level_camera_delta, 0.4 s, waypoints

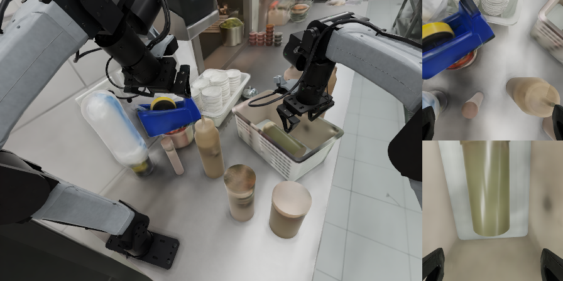R 191 399 423, -5 100 8, 90 1 44, 84. L -142 245 415, 13 88 46, 96 0 -28, 98. Camera 549, -11 71 69, 99 15 0

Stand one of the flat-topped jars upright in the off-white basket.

R491536511497494498499
